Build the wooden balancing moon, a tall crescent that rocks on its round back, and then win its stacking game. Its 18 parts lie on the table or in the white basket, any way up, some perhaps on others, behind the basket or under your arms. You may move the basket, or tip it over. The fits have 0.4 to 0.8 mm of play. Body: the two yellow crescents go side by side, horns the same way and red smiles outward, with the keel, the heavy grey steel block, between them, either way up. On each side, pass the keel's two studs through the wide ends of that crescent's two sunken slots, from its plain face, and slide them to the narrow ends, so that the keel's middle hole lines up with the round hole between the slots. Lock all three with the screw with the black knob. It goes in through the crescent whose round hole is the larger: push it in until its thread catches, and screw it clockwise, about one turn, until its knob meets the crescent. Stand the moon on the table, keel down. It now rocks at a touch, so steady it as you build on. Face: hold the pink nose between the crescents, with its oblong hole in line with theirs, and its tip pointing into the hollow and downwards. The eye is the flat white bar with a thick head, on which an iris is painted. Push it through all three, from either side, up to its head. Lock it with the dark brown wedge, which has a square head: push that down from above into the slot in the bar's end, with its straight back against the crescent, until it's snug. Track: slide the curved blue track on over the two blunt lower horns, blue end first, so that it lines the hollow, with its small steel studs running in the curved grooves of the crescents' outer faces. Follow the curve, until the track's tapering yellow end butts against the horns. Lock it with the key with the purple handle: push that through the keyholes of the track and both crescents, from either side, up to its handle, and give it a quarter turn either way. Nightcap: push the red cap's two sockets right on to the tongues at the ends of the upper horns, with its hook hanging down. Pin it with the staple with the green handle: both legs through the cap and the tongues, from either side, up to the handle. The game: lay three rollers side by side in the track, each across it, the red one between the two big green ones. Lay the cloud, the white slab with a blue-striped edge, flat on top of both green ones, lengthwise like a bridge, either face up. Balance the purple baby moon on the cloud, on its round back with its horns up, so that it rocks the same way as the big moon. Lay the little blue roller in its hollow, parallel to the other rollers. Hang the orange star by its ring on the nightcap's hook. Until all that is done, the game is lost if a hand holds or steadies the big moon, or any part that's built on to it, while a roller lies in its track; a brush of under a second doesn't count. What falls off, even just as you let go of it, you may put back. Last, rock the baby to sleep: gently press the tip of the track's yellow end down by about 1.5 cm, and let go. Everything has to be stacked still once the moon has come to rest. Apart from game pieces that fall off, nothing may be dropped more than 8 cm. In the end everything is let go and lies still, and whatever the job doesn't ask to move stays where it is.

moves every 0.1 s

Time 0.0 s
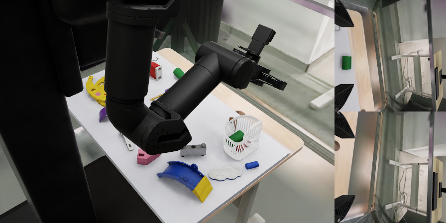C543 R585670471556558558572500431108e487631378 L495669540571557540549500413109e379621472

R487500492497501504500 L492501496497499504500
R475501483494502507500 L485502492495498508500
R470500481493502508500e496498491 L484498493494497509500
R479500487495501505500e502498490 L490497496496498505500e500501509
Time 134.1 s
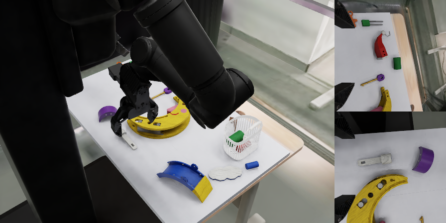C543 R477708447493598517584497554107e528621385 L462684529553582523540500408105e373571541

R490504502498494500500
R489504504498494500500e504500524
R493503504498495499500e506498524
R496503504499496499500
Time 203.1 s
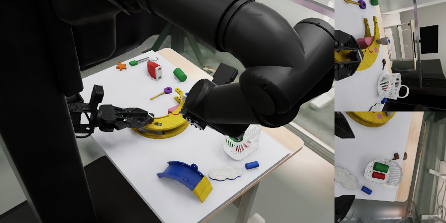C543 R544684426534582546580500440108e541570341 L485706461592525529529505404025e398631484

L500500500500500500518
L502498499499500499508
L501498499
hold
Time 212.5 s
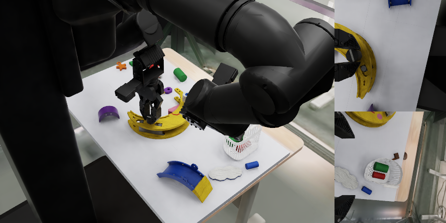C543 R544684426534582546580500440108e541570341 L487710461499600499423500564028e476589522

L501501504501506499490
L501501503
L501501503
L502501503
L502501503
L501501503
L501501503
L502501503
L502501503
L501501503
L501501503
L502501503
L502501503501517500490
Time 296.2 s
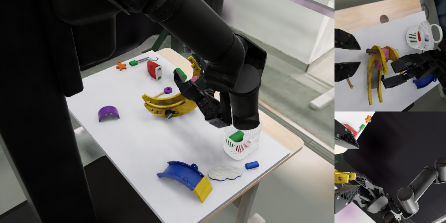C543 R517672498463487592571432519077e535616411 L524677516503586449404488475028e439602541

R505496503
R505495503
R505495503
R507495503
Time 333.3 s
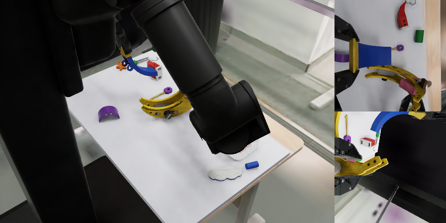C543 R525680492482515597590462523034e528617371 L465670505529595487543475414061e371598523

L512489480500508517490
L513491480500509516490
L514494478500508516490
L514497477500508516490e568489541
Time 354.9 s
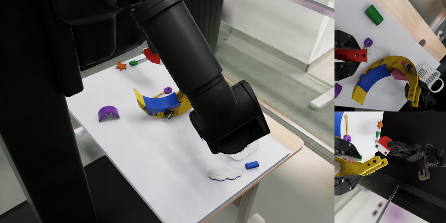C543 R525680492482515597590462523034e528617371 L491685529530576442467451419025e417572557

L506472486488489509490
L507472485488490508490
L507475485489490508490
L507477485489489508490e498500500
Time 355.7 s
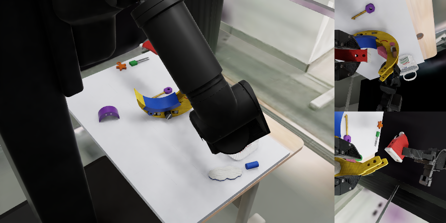C543 R525680492482515597590462523034e528617371 L496668515534561428509422438025e418570557

L504490485488489509490
L505492485489490509490
L505494484488490509490
L505494484488489509490
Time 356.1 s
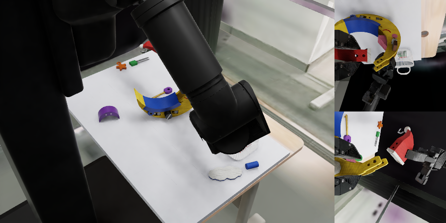C543 R525680492482515597590462523034e528617371 L499664510538553424526415454025e419572557

L503496484489489510490
L502497484488489510490
L503498484488489509490e496513497
L503499483488490510490e494514497
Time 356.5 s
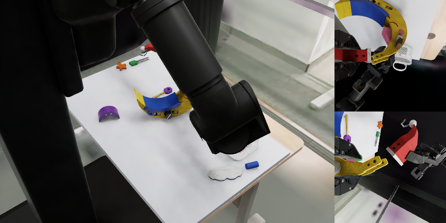C543 R525680492482515597590462523034e528617371 L501662502545545422546414477025e419576556

L503497484487489509490
L503498484488489509490
L502499485489490509490
L501498486491492507490
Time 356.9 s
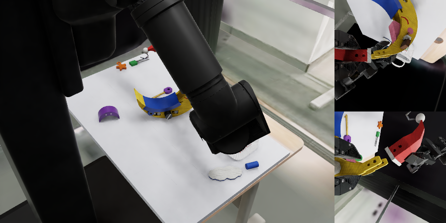C543 R525680492482515597590462523034e528617371 L504660496552537423558419500025e417579555

L500499489493493506490
L499499493496497503490
L499499494496498503490
L501498494495496504490
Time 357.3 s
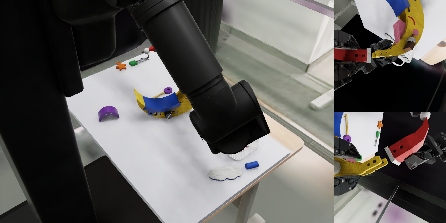C543 R525680492482515597590462523034e528617371 L504660494554535424562422508025e416580555

L500500492495495504490
L500499491495496504490
L499499492495496504490
L499499496497498502490
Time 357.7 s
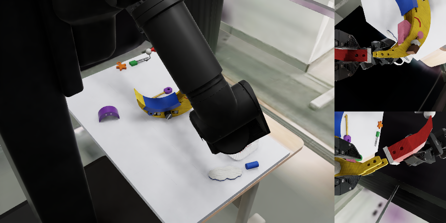C543 R525680492482515597590462523034e528617371 L505660491558533425565427518025e415581554

L498500498
hold
Le496503499
L501502501
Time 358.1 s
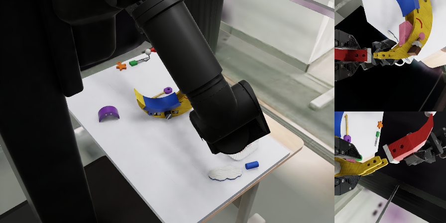C543 R525680492482515597590462523034e528617371 L505660491557533425566427518025e414581554

L503504503
L504505503
L504504502
L504504503
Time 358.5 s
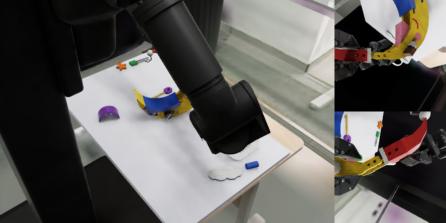C543 R525680492482515597590462523034e528617371 L506662492557533425566427519025e416583554

L502502501
hold
hold
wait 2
L500499499500501500490
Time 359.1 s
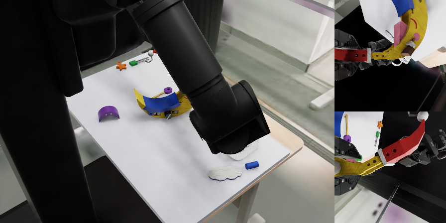C543 R525680492482515597590462523034e528617371 L507662492558533425566427519025e417583554

hold
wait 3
L501499501
L502499501
hold
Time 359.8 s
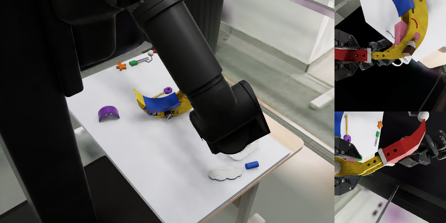C543 R525680492482515597590462523034e528617371 L507662492557533425566427518025e417583554

hold
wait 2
L502502500
L504505501
L504505501
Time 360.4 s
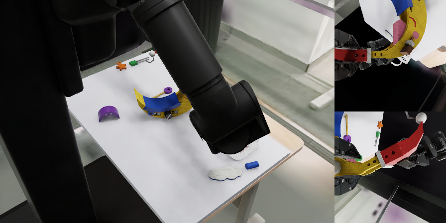C543 R525680492482515597590462523034e528617371 L508663492557533425566427518025e419584553

L504506501
L505506501
L505505501
L503503501
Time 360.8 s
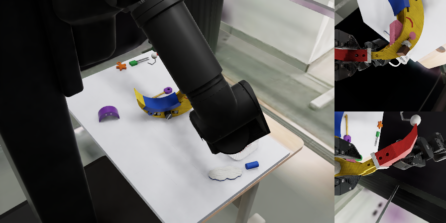C543 R525680492482515597590462523034e528617371 L509665493556533424566427517025e421585553

hold
hold
hold
L504503501
L507507501
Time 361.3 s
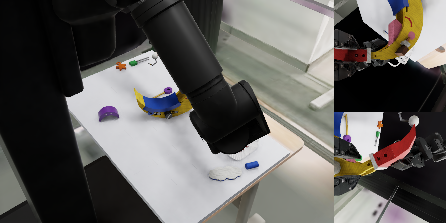C543 R525680492482515597590462523034e528617371 L510665493557533424566427518025e422586553

L508508502
L507506502
L506505501
L506505501
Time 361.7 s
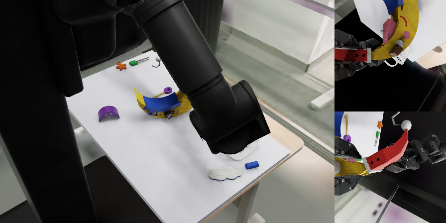C543 R525680492482515597590462523034e528617371 L513668493557533425566427518025e426588551

L506505501499500501490
L506505501e503510495
L504504501e499509496
L502501500
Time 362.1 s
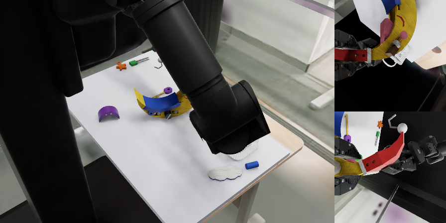C543 R525680492482515597590462522034e528617371 L515670494556533424567428518025e427591550

hold
hold
hold
L501501500501500500519
L501501500501500500519
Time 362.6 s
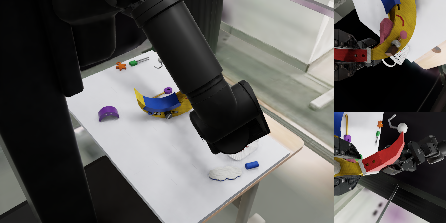C543 R525680492482515597590462522034e528617371 L515670494556533424567428518031e427591550

L500500500500500500516
L499500499500501500507
hold
hold
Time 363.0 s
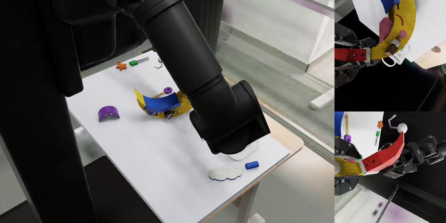C543 R525680492482515597590462522034e528617371 L515670494556533424567428518043e427591550

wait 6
L494497507
L488494515
L487494520
L490494517
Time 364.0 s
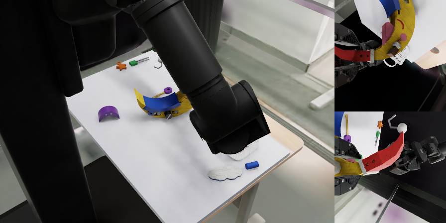C543 R525680492482515597590462523034e528617371 L511668499556533424567428517043e424589551

L492495513
L493496511e490500500
L494497510e491501500
L495498508
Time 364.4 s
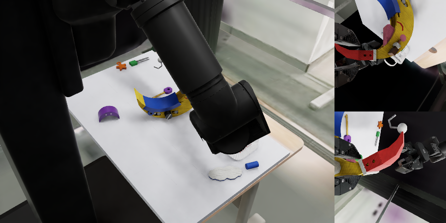C543 R525680492482515597590462523034e528617371 L509666502556533424567428517043e422588552

L495498507
L496498507
L496498507
L497498506
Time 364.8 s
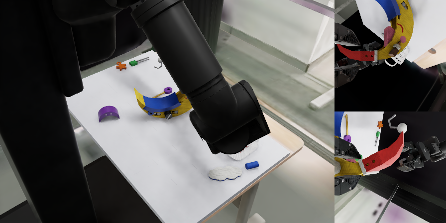C543 R525680492482515597590462523034e528617371 L507665504556533424567428517043e420588552

L499499504
L500499503
L500499502
hold
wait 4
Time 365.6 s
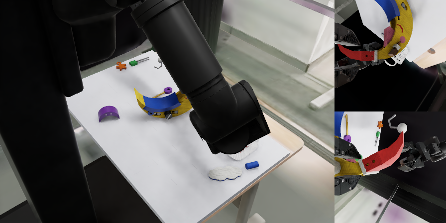C543 R525680492482515597590462523034e529617371 L507665505556534424567428517043e420588552

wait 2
R497499500500498498490
R494498500501496497490
R494497500501496496490
R494498500501497496490
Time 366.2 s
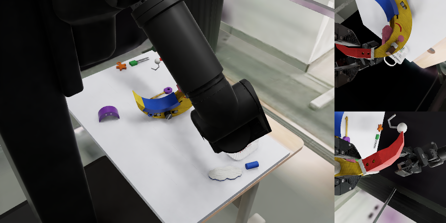C543 R522679492478515596587458526034e529617371 L507665505556534424567428517043e420587552

R495498500501497496490
R498499500
hold
R502500499
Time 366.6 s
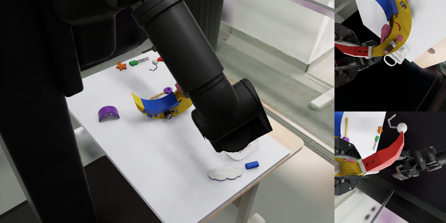C543 R521679492476515596585456528034e529617371 L507665505556533424567428517043e419587552

R502500499
R502500499
R502501499
R502501499
R502500500
R502500500
R502501500
R502501500
R502500500
R502500500
R502501500 L492508509507501500507
R502501499 L484516519515503501507
R502500500 L481518524518504501512
R502500500 L482516523517504501509
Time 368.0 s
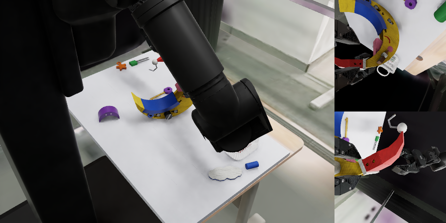C543 R521679492476515596585456528034e529617371 L500672513552549430568427500052e414583553

R502501500 L482517522517504501514
R502501499 L482517523517504501510
R502501499 L482516522517504501513
R502500500 L481517523517504501509e479495498
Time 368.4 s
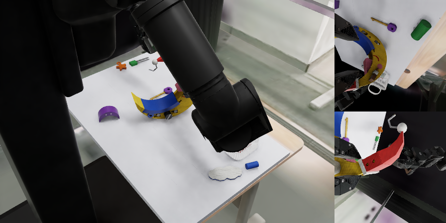C543 R521679492476515596585456528034e529617371 L493679523547567442569431477067e407579554

R502500500 L481517522517504501513e479497497
R502501500 L481518521517503501510
R502501500 L480518520517504501513
R502501500 L479518520517504501509
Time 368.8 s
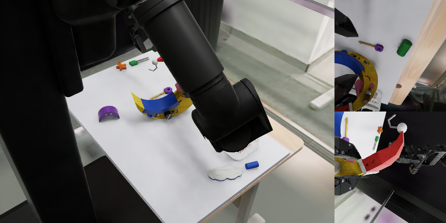C543 R521679492476515596585456528034e529617371 L486685532545579457568439459079e401577553

R502501500 L479519520516504502513
R502500500 L478519519516504502510
R502500500 L479519520517504502514
R502501500 L478520519517504502510
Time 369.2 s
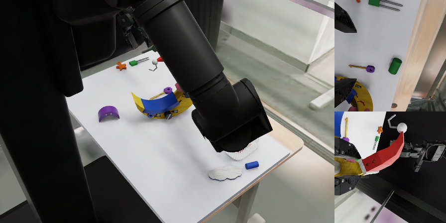C543 R521679492476515596585456528034e529617371 L478694543541589479566456439095e395576552

R502501499 L478520519516504502513
L477520519516504502509
L477520519517504502507
L477520518516504502500
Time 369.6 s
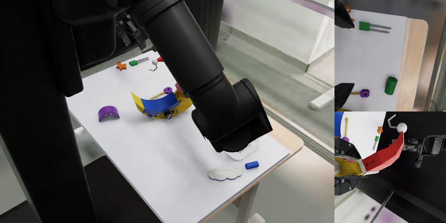C543 R521679492476515596585456528034e529617371 L470701553539592501562474426106e391576550

L478519516514503502500
L481517514513503502500
L484514510510502502500
L490509504505501501500e496507496
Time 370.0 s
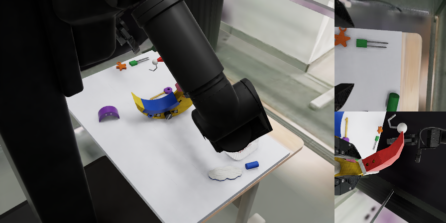C543 R521679492476515596585456528034e529617371 L464706559538591515560488421107e390578549

L492508504504502501500e497506496
L491508507505501501500
L490508506505501501500
L493508503504501501500
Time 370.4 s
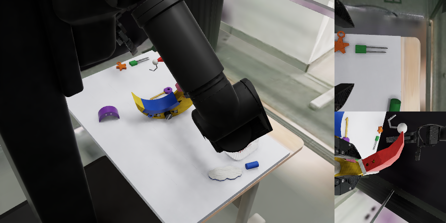C543 R521679492476515596585456528034e529617371 L462708562538590521559493419107e389580548

L493507503504501502500
L494506503504501501500
L494506503504501501500
L493507502503501501500
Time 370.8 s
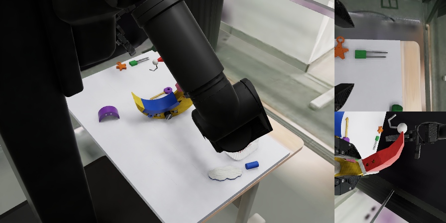C543 R521679492476515596585456528034e530617371 L460709564538589526558499419107e389581548

L496505500
L497504499
L499503498
L499502498
L499502498
L499502498
L499502498
L499502498
L499502498
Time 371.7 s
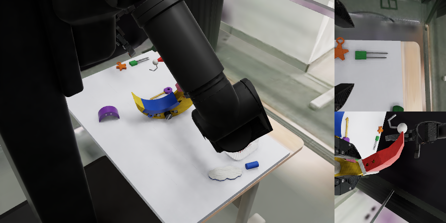C543 R521679492476515596585456528034e530617371 L460710564538589526558499419107e389581548

L498502499
hold
hold
hold
hold
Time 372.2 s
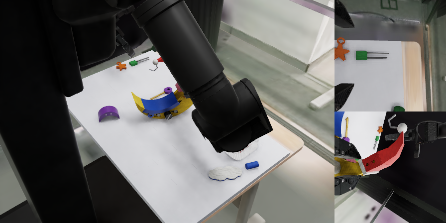C543 R521679492476515596585456528034e530617371 L459711564537589526558499418107e390581548

L501505500500501500475
L502509501500501500475
L502511502500500500460
L502511503501499500465
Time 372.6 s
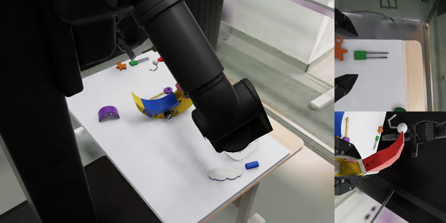C543 R521679492476515596585456528034e530617371 L460713565538589526557500418079e391583548

L502512502500499500463
L501513501500500500476
L502513503500500500486
L502512502500500501495
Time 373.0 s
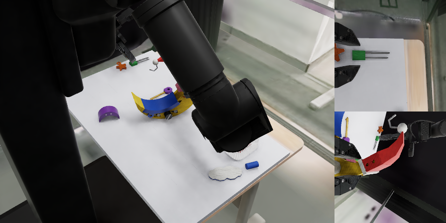C543 R521679492476515596585456528034e530617371 L461719566538589526557500418043e395587547

L502509502
L501507501
L501507502
L502507502
